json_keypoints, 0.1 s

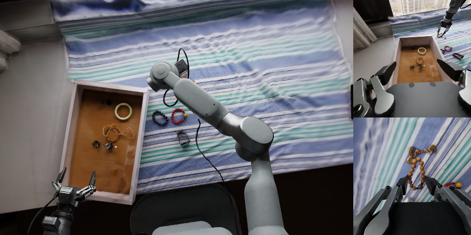R 601 -49 62, 9 -7 -99, -88 -48 -4, 45. L 298 326 243, 77 -23 -59, -27 -96 1, 100. Camera 337 -35 1328, 8 -1 -100, -15 -99 0
{"right": {"points": [590.9, -41.1, 180.8, 630.0, -33.7, 63.0, 573.0, -64.9, 60.1]}, "left": {"points": [204.8, 353.7, 314.0, 281.3, 268.5, 243.8, 314.3, 384.3, 242.6]}}

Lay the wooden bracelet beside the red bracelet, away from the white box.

{"right": {"points": [575.2, -51.2, 181.2, 594.8, -52.8, 62.4, 578.2, -63.9, 61.5]}}
